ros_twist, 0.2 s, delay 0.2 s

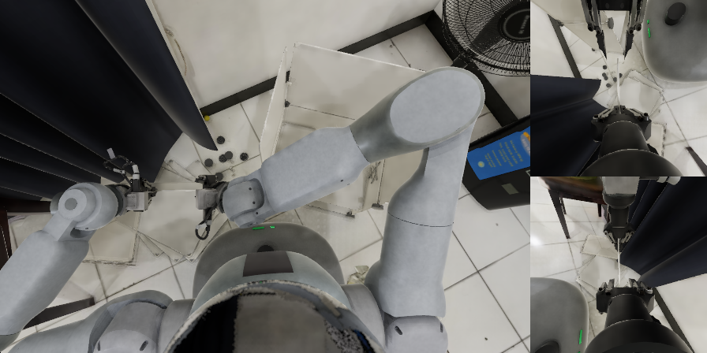R 300 200 467, 27 55 -79, 95 -3 30, 43. L 308 334 432, 30 -5 -95, -95 3 -30, 5. Camera 136 5 1243, 24 -1 -97, -4 -100 0

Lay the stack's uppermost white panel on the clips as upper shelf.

right_twist: {linear: {x: 0.035, y: 0.071, z: -0.098}, angular: {x: 0.01, y: -0.01, z: 0.00}}
right_gripper: {position: 0.024}
left_twist: {linear: {x: 0.000, y: 0.000, z: 0.000}, angular: {x: 0.00, y: 0.00, z: 0.00}}
left_gripper: {position: 0.000}
